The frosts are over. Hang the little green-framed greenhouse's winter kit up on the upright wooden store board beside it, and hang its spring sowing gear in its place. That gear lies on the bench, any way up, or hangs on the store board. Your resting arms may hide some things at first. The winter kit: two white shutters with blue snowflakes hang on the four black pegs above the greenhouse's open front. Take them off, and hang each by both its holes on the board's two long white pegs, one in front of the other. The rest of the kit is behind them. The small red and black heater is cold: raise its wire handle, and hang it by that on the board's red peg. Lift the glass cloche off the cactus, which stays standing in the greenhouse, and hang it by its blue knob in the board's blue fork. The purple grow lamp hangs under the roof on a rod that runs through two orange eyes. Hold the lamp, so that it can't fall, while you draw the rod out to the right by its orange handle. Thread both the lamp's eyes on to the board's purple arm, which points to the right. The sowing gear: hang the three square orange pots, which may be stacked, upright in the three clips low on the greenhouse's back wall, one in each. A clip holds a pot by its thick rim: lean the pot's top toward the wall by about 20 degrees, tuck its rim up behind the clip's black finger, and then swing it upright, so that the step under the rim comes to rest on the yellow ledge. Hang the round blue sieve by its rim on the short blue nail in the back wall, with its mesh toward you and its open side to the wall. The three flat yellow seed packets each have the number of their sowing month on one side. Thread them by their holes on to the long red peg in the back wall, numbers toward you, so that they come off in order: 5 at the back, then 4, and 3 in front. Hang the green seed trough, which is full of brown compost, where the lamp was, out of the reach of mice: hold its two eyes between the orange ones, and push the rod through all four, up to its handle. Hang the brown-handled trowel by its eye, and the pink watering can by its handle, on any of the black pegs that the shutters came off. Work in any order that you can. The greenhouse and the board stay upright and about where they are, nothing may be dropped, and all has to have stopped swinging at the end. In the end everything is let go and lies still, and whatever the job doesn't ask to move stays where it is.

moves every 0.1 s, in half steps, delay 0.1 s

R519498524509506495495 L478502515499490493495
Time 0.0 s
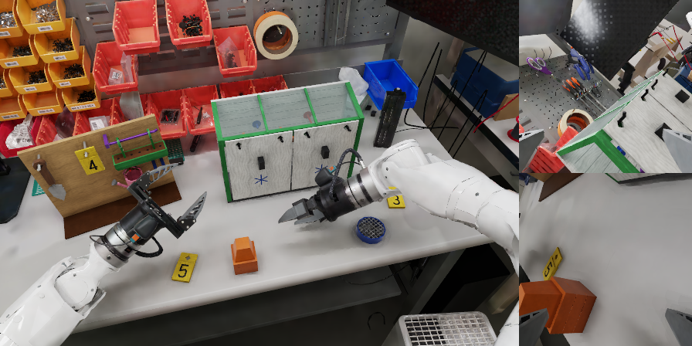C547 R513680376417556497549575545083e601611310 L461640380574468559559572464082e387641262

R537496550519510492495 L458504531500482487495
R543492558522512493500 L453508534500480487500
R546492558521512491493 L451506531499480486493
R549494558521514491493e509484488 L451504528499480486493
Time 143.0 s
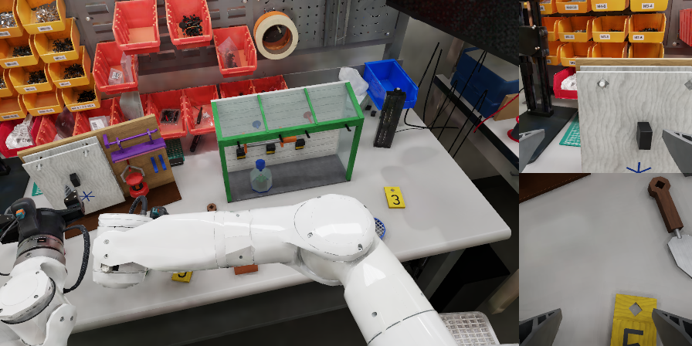C547 R445681359499586551600505494063e525613322 L383643374460516590591500540082e400661235

R508494484493508498500e491462492
R504492492494506499500
R504496486492508499500
R505498483492508499500
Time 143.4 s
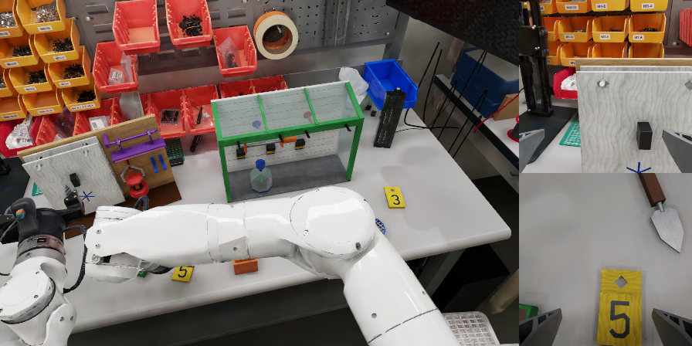C547 R447681355504590544599502487063e524608321 L383643374460516590591500540082e400661235

R500496484493506501500
R503496488494504499500
R504496489493504498500
R504498489493506498500
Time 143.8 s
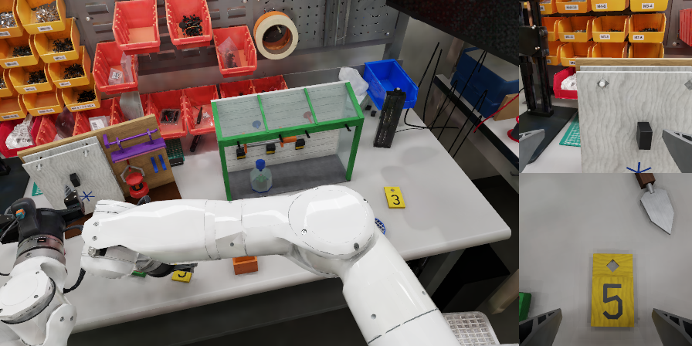C547 R448681351506592538598501483063e523607321 L383643374460516590591500540082e400661235

R502496493497504500500
R500496497
hold
hold
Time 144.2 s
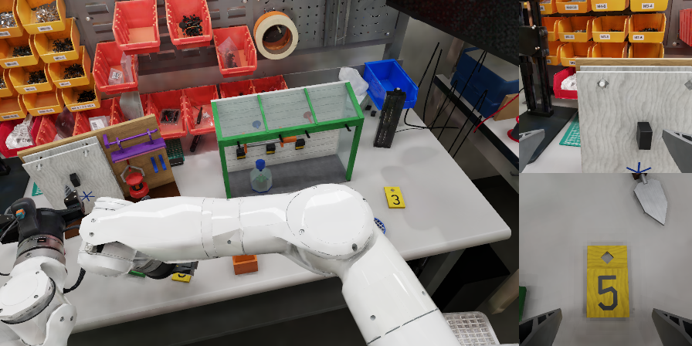C547 R449681350507593536598500481063e522605320 L383643374460516590591500540082e400661235

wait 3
R502520509
R504536515
R505544516497498500500
R506536513
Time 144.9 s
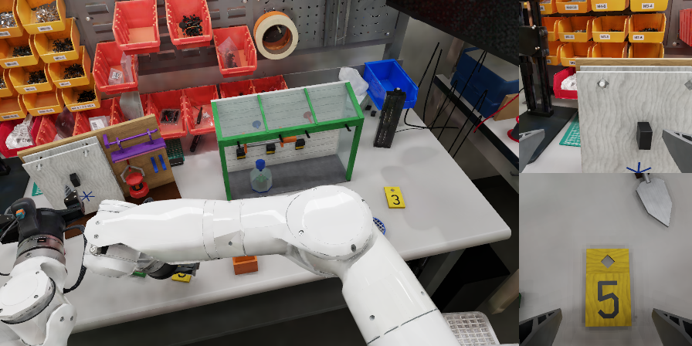C547 R449685351507593536598500481063e523607321 L383643374460516590591500540082e400661235

R503524510e504530505
R502520509e501528504
R501522502
R502520506
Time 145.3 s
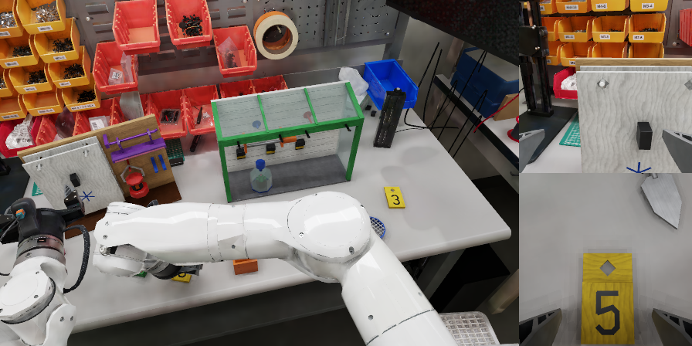C547 R450690353506593535598500482063e523611322 L383643374460516590591500540082e400661235

R501518507
R501516507
R502516506
R501514504
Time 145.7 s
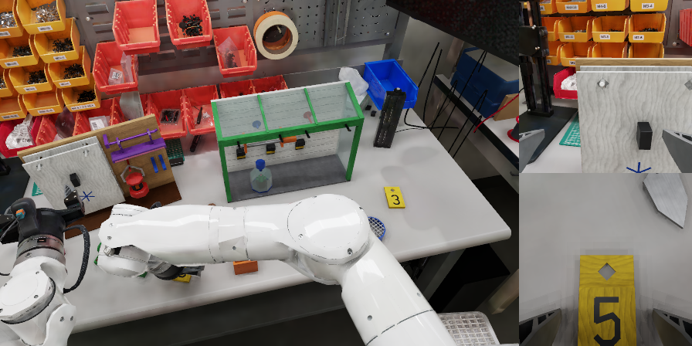C547 R450692354506593535598500482063e523613322 L383643374460516590591500540082e400661235

R500508503
R500504503
R498502501500500500460
R498502501500500500460
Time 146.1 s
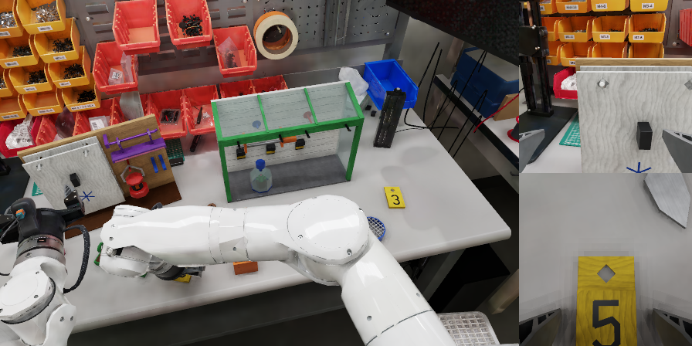C547 R450693355507594535598500481057e523613322 L383643374460516590591500540082e400661235

R498502501500500500460
R499502498500500500460
R499502498500500500460
R499502498500500500460
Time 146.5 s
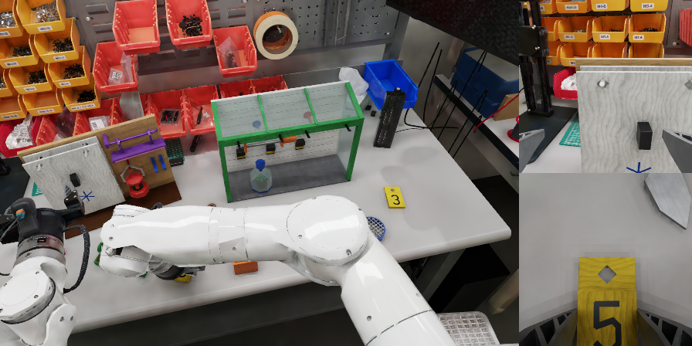C547 R450693355507593535598500481041e523613322 L383643374460516590591500540082e400661235

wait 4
R504474502503498500490
R508448507
R530422532515492503490
R551414554528488506490
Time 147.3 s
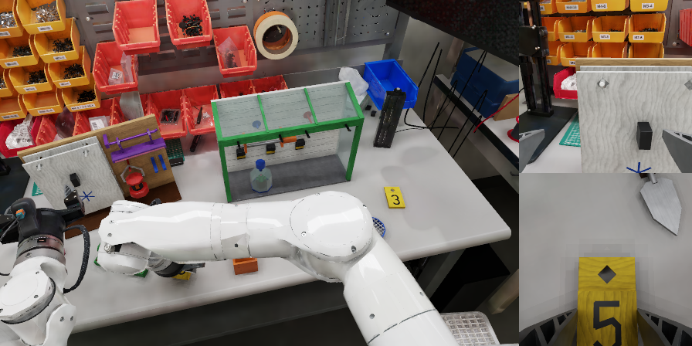C547 R451688356506593537599501484041e526610323 L383643374460516590591500540082e400661235

R568414566533488510490
R574418564533488510490
R582424562535488508490e613432498
R587428562535488508490e614428486
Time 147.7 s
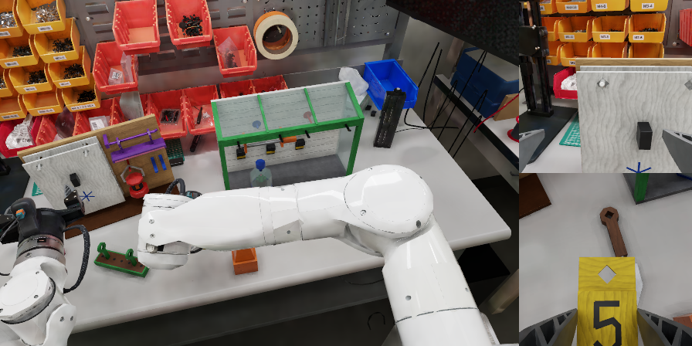C547 R463673367495583556599510494041e544601326 L383643374460516590591500540082e400661235

R585440556532490505490
R574454546527494505490
R568464538524494504490
R544476524515496503490e548470480
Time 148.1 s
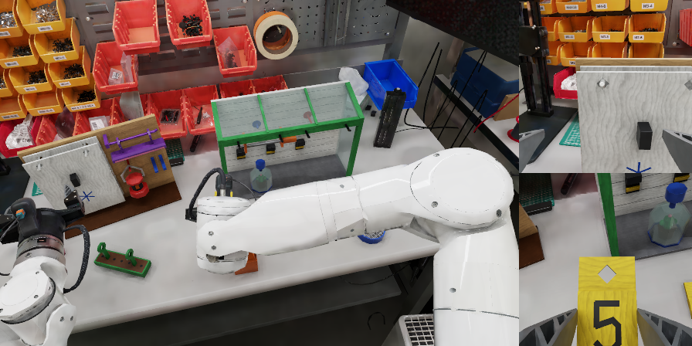C547 R477663376487569571599514504041e563592323 L383643374460516590591500540082e400661235

R549482523515498503490e548472477
R558474531521496504490
R571476535522496505490
R549484523514498504490
